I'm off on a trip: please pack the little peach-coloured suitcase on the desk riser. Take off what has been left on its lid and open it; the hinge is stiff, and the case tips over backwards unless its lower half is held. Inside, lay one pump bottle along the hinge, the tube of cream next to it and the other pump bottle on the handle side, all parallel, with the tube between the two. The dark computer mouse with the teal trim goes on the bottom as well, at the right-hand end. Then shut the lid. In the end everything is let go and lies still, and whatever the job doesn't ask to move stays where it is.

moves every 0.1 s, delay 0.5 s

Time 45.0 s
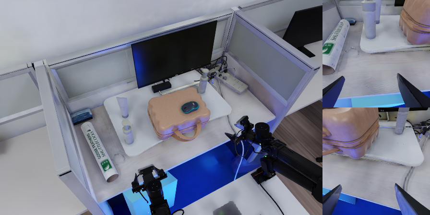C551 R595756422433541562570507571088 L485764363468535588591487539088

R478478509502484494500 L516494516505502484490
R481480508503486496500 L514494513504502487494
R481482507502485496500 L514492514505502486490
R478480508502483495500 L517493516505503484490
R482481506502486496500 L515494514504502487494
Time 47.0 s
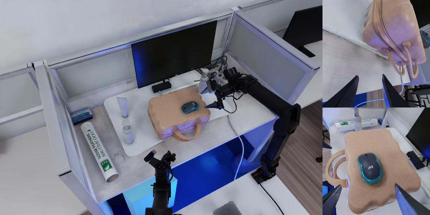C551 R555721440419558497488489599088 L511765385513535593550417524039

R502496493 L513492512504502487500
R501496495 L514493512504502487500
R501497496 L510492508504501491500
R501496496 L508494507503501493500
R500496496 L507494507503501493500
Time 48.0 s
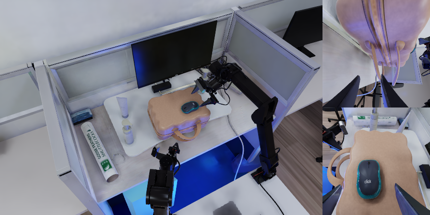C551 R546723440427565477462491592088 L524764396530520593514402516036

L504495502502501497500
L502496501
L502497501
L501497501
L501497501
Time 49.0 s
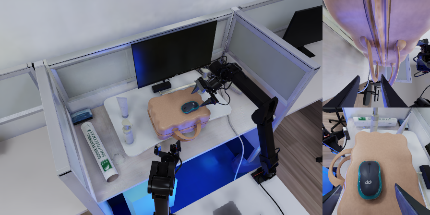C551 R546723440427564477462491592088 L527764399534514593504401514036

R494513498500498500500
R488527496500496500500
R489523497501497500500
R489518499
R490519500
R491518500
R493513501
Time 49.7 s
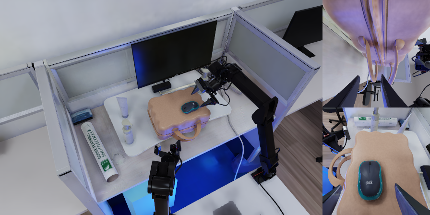C551 R545727439428564474460492591088 L527763399534514593504401513036

R496507502501501500489
R498505502501500499489
R499503502501500499481
R500504501500500499487
R500506501500501499460
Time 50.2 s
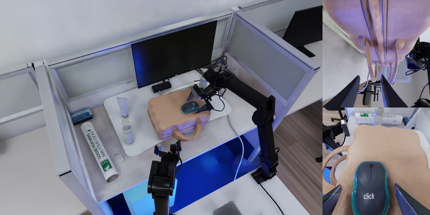C551 R541734438428564474459490590088 L527763399534514593504401513036

R500506501500501499460
R499503501501500499460
R500502501501500499460
R501499500500500499460
R503496499500500499460
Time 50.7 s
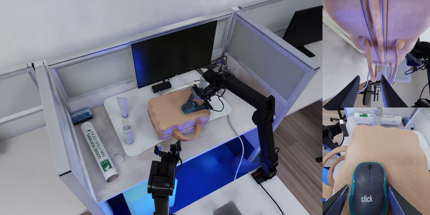C551 R541735438427564474459490590053 L527763399534514593504401513036

R507485495
R510475492
R508478493
R504487496
R501496497
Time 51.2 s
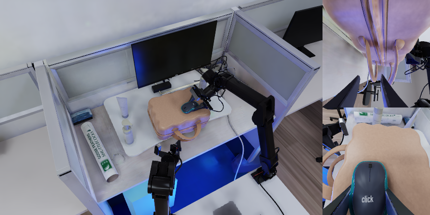C551 R541735438428565474459490591051 L527763399534514593504401513036

R500497498
R500497499
R500496499
R500496499
R500497498
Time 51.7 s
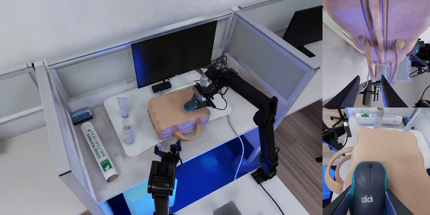C551 R543730436429565475459490591051 L527763399534514593504401513036

R499498498
R500498499
hold
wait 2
R513496505500506501490
R527492510499511501490
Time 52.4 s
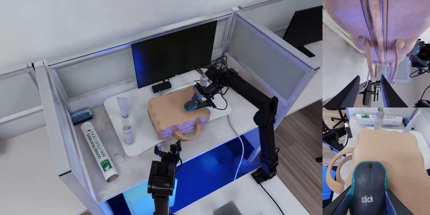C551 R543729436428565474459490591051 L527763399534514593504401513036

R534489515500514502490
R533495516499513501490
R532502517499512501490
R533505518499512501490
R533506518499512501490
R532507518499512501490
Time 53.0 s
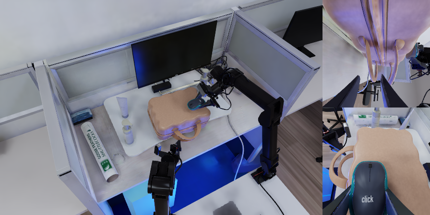C551 R552726439425563482469490594051 L527763399534514593504401513036

R532509519499512501490
R520505512500508501490
R518509512500508500490
R521515514500510500490
R529520520499513500490
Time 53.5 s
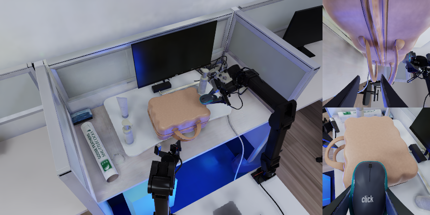C551 R568728447422562496488491599051 L527763399534514593504401513036

R524525520500513499490
R518530517501513499490
R515534517501514499490
R513535518501514498490
R511536519501514498490
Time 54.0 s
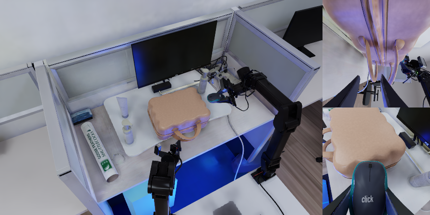C551 R580733453422561508504492600051 L527763399534514593504401513036

R510537517501514498490
R507523513502510498490
R504522513502510498490
R502526513501511498490
R502530512500511498490
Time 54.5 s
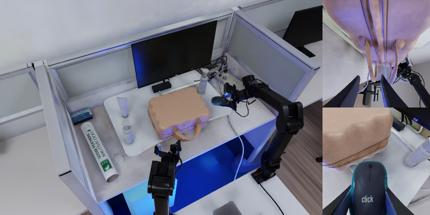C551 R587749459425562523523492597051 L527763399534514593504401513036

R502525512501510498490
R502518511501508498490
R500515509501505499490
R499514507501503499490
R500513505
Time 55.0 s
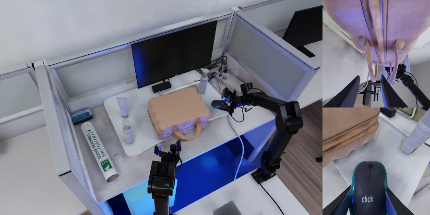C551 R589761463430563534537491593051 L527763399534514593504401513036

R500511505
R500510505
R500511505
R500511505
R500510505
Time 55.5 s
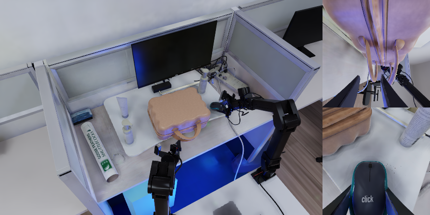C551 R588767465432563538542491590051 L527763399534514593504401513036

R501507504500502498521
R501505503500502498521
R502504503500502498518
R502504503
R502505503
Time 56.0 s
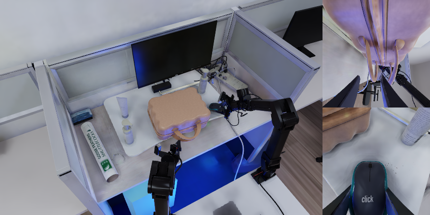C551 R588770466432563538542490590051 L527763399534514593504401513036

R501504503
R501503502
hold
hold
hold
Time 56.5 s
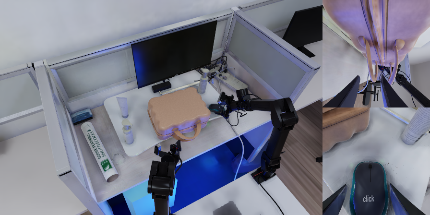C551 R588771466433564539543490590071 L527763399534514593504401513036

hold
R504485497
R507471494
R506465488496503507500
R503469483491506513500
R499478475487507517500
R495482471486508518500
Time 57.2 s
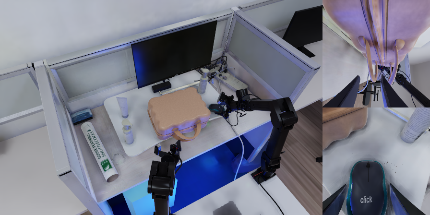C551 R588771466434565539543490590071 L527763399534514593504401513036

R492486469486508518500
R490488469487509518500
R488491467487508518495
R488492467487508518495
R487493467487509518491
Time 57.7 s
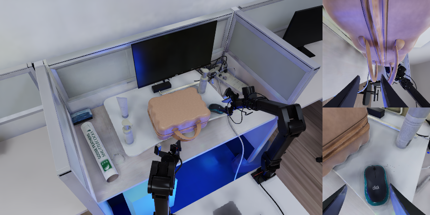C551 R590757459428557539552508585071 L527763399534514593504401513036

R486494467487509518494
R486494469487509518491
R486495470487510518493
R484495471487510517490
R483494472487511517493
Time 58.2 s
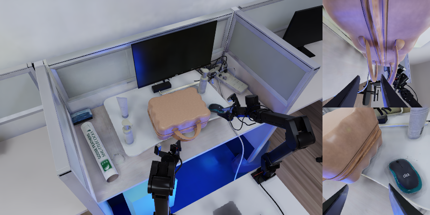C551 R586754444419544540557539572064 L527763399534514593504401513036

R482494473487511518490
R482495474487512518493
R481495475487512518491
R481494477488512518494
R481494477487512518500
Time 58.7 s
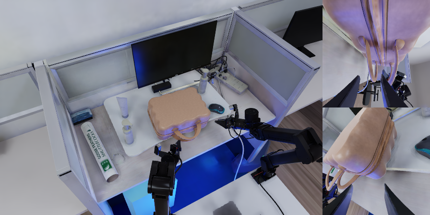C551 R579754428415531542551567554049 L527763399534514593504401513036

R482494478487513518500
R481495479487513518500
R480496481487513518500
R480495484488513518500
R481493489490511516500
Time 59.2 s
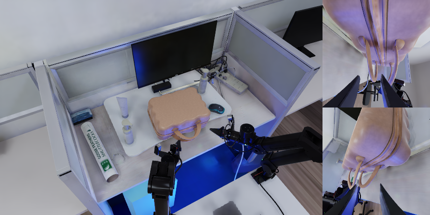C551 R569754414415519549538587532037 L527763399534514593504401513036

R485495493492509513500
R488497496493507510500
R490499498494506508500
R492499499496505506500
R493500499497504505500
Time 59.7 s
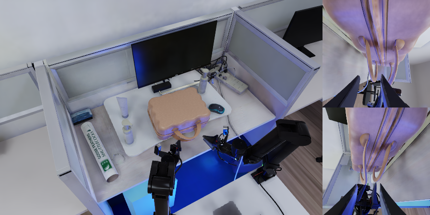C551 R558755403420510560519598509037 L527763399534514593504401513036

R494500499497504504500
R495501499497503503500
R496501499498503503500
R495501499498503503500
R497500500499502502500
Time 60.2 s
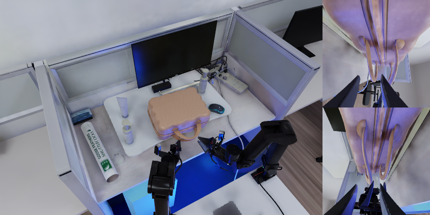C551 R553755401424506565507600500037 L527763399534514593504401513036

hold
R502501501
R502501501
R502501501
R502501501
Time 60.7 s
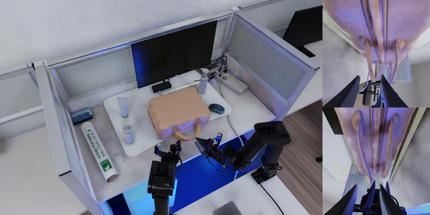C551 R549756400426504567502600496037 L527763399534514593504401513036

hold
hold
hold
hold
R495500504 L503501506
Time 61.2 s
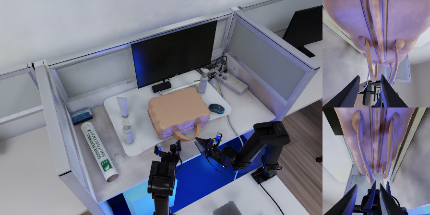C551 R550756400426504567502600496037 L527763399534514593504401513036

R492500508 L506502511
R490500508 L507501513
R491501506 L504501512
R492501504 L503501509
R493502504 L502500508
R493502504 L502499508
R493501505 L501500509
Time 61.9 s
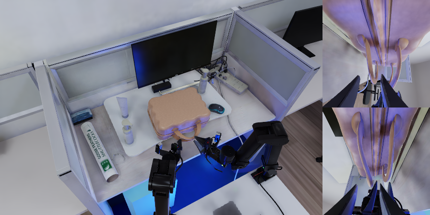C551 R548756402427504568502600496037 L529764402536514592504401514036

R492500505 L502501508
R495501502 L501501505
R497501500499499500494 L500501502500499500494
R498501499499499500494 L499501501500499500494
R498501499500499500488 L499500501500499500488
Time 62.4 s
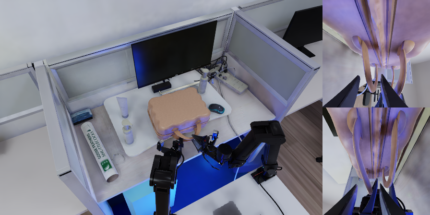C551 R545756405427504568502600496037 L531764406535514593504401513036

R498501499500499500488 L499499501500499500488
R499499499500499500488 L499499501500499500488
R499499500500500500488 L500499501500500500488
R499499500500500500490 L500499500500500500490
R500500500500500500492 L500500500500500500493
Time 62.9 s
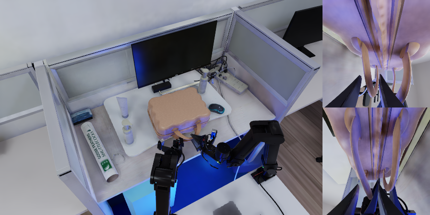C551 R544756406427504568502600496028 L531765407535514593504401513027

R500500500500500500494 L500500500500500500495
R500499500500500501495 L500500500500500500495
R500499500500500501495 L500500500500500500495
R500499500500500500495 L500501500500500500495
R500499500500500500504 L500501500500500500504
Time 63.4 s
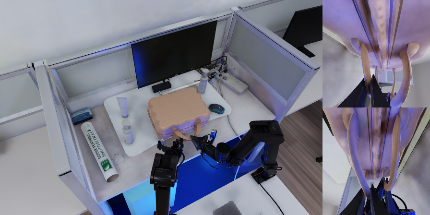C551 R544756405426505568503600496008 L531765407535514593504401513007

hold
hold
hold
R500489501
R500479502 L500500500
R498468504501500501500
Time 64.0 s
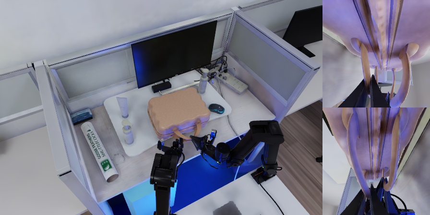C551 R544756405426505568503600496008 L531765407535514593503401513007

R497462506502500502500 L499500500
R497461507502500502500
R496461508502500501500
R495461511503501501500
R495462511503500501500
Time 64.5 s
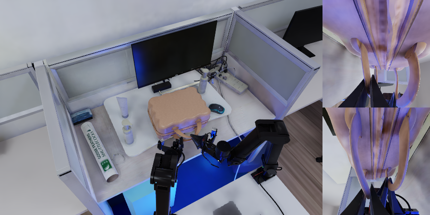C551 R544749406426505567503600496008 L531764407535513593503401512007

R495461513504500502500 L500501500
R494459515505500502500
R494460516506500503500
R494461518506500503500
R493461520506500503500
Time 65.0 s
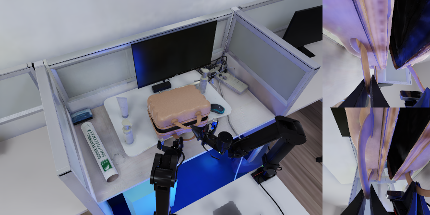C551 R542735410426503568502600497008 L531764407535512593503401512007

R494462520506500503500
R493463522507501503500
R492463524507501503500 L501501499
R493464524507501503500 L501500500
R493467525507501503504
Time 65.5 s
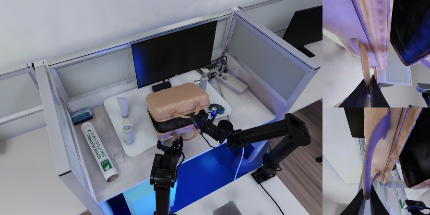C551 R539719417426498567500600504009 L531764408534513593503401513007

R492467528507501503500
R492468528507501503500
R491470528506501502500
R491471530507501502500
R491473529507500503504
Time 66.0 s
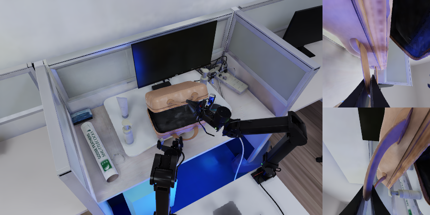C551 R535705428426490567497599511011 L530764408534513593503401513007

R491475530507500503500 L501499500
R491476532507501502500
R491478531507501502500
R491480532507501502500
R490481535508501501500
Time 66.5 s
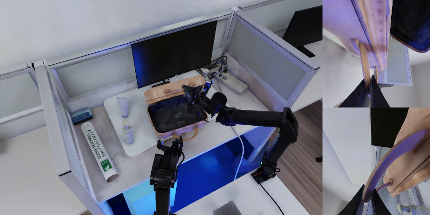C551 R530694441427483566494598518012 L530764408534513593503401513007

R491483533507501501500
R492487531507501501500
R494489528507501501500
R495491525506501500500
R497492521505502500500
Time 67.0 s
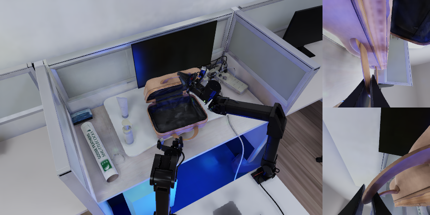C551 R524685456427475564490596526012 L531764408534514593503401513007

R498494518504502500500
R499495515504502499500
R500495513503502499500
R500496512503502499500
R501496511503502499500
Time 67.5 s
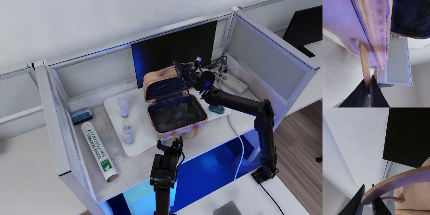C551 R520682467427470562487594531012 L531764408534514593503401513007

R501496511503502499500
R501497511
R501497510
R502497507
R503497505
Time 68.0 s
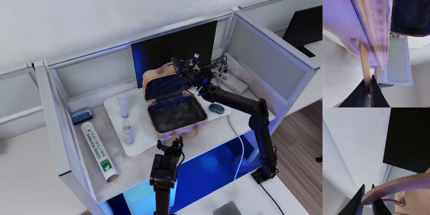C551 R518681472428468562487594533012 L531764408534514593503401513007

R504498504
R504497504
R503498503
R503498503
R502498502
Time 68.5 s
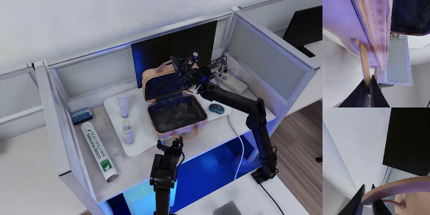C551 R517681474428468562487594533012 L531764408534514593503401513007

R502498501
R501498500
R501498500
hold
hold
hold
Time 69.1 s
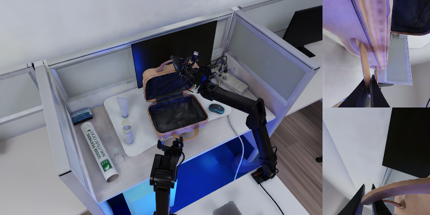C551 R518680475428468562488593534013 L531764407535514593503401513007

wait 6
R501499500500500501524 L499500500500499500529
R501499500500500500524 L499500500500500500529
R499501499497498501515 L499499501500500500520
R494506496496497500500 L498498502
R495506496497497500500 L498498502
R496504497498497500500 L499498501
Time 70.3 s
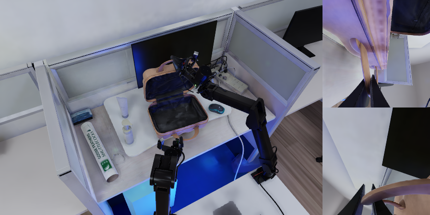C551 R519680475429467562490592537020 L531764407535514593504401514016

R497504498
R508508490 L495497486
R520513481 L490496472
R523508479 L489496470
R525505479504498495500 L487496476501497507500
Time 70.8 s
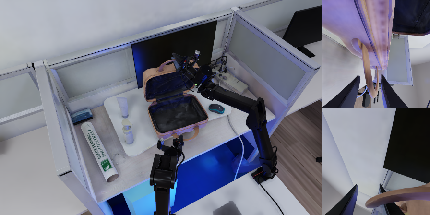C551 R519679476430467563488593536035 L531764407534514593504401514036

R526510480505495487500 L484497479501495515500
R527516483506494481500 L478500484500493520500
R527520488506494480500 L474504488499493522500
R525527491506493479500 L472505492499493522500
R524529493505493479500 L471505494499493522500
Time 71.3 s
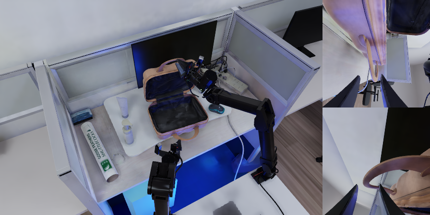C551 R527685468427470562491594534035 L527762397534514593505401513036

R524530496506493479500 L470505496499492522510
R524530497506493479500 L469505496499492522510
R524531498506493479510 L468504497499493522515
R525532498505493479510 L469503498499493522510
R525533499505492479513 L469503498499493522515
